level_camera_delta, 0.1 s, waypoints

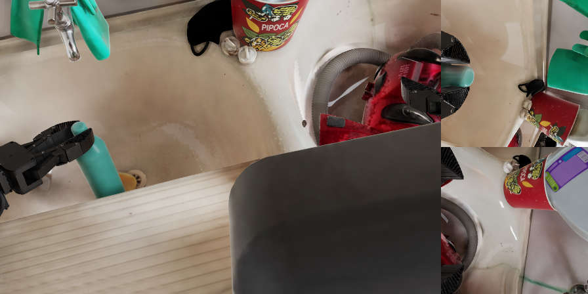R 327 611 411, -41 57 71, 87 1 50, 105. L -259 760 367, 67 33 66, 74 -34 -58, 30. Camera 751, 0 91 41, 100 0 0

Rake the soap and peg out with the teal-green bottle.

L510500505501500501470
